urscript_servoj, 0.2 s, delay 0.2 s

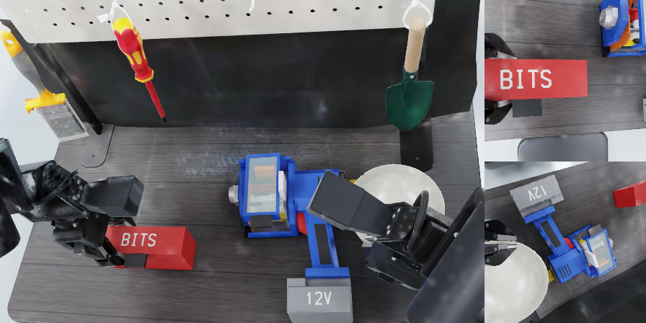R joints -29 -53 55 -110 -16 51 27, 447 -200 147, 35 33 -88, 90 -39 21, 5. L joints -48 38 -79 -78 4 31 -52, 461 180 75, 1 -26 -97, -100 -3 0, 44. Camera 154 -200 856, 49 23 -84, 12 -97 -19
servoj([-0.4994, -0.9164, 0.9562, -1.9215, -0.2832, 0.8882, 0.4690]) # right
rq_move(244) # right
servoj([-0.8398, 0.6581, -1.3809, -1.3645, 0.0684, 0.5372, -0.9093]) # left
rq_move(150) # left

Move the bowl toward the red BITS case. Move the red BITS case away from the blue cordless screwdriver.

servoj([-0.5327, -0.8706, 1.0430, -2.0228, -0.2278, 0.9406, 0.4930]) # right
rq_move(255) # right
servoj([-0.8273, 0.7416, -1.3459, -1.2902, 0.1011, 0.4376, -0.9099]) # left
rq_move(255) # left
